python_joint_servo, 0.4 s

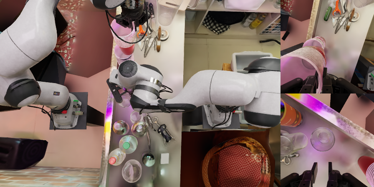R joints -8 -14 91 -126 19 126 -45, 35 64 216, -2 5 -100, 89 46 0, 26. L joints -7 -10 -48 -88 -9 79 -66, 229 32 520, -3 0 -100, 16 -99 -1, 10. Camera -196 2 1264, 20 1 -98, -1 -100 -1
right.servo_j([-0.138, -0.247, 1.594, -2.198, 0.340, 2.207, -0.794])
right.gripper.move(0.026)
left.servo_j([-0.125, -0.171, -0.840, -1.532, -0.164, 1.387, -1.147])
left.gripper.move(0.010)

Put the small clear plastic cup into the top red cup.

right.servo_j([-0.578, -0.448, 2.078, -2.085, 0.507, 2.240, -0.886])
left.servo_j([-0.104, -0.214, -0.837, -1.559, -0.161, 1.384, -1.149])
left.gripper.move(0.000)
